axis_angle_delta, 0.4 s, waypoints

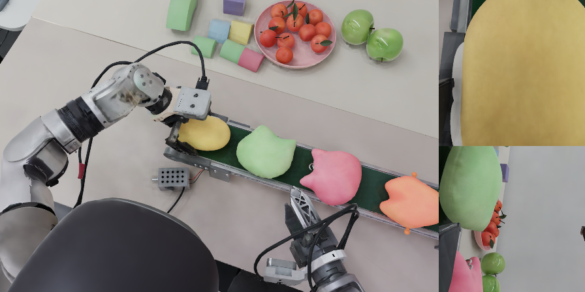R 225 -123 162, 73 64 -22, 17 14 98, 69. L 315 74 92, 4 -62 -79, -100 -9 2, 84. Camera 73 -52 733, 33 12 -94, 34 -94 0

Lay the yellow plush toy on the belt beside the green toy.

right position: 0.0 0.0 0.0; rotation: 0.01 0.94 -0.33 0.1; gripper: 7.0
left position: -0.1 1.9 3.3; rotation: 0.01 0.83 0.56 0.3; gripper: 8.5
